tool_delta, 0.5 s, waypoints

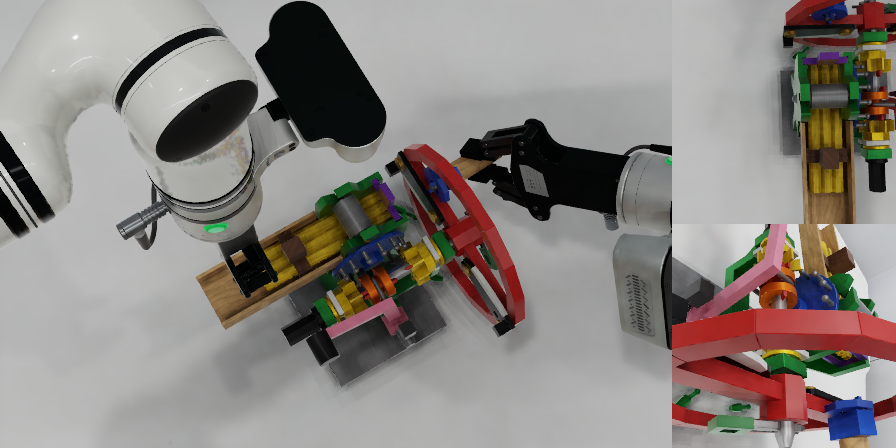R 123 814 282, -78 53 34, -31 -79 52, 18. L -72 720 179, 0 100 0, 50 0 -86, 26. Camera 935, 0 96 27, 100 0 0

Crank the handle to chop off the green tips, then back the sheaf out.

R487461522500500501482 L500500500500500500499
